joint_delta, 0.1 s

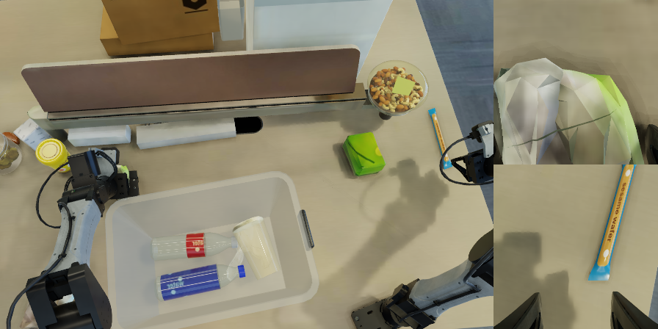R joints -61 104 80 -48 -30 -56, 269 -619 115, 56 1 -83, 0 -100 -1, 47. L joints -4 135 103 -28 6 10, 564 246 15, 49 -15 -86, -28 -96 1, 98. Camera 112 30 951, 37 -14 -92, -35 -94 0

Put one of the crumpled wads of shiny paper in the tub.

R500500500500500500501 L496504514496488494501
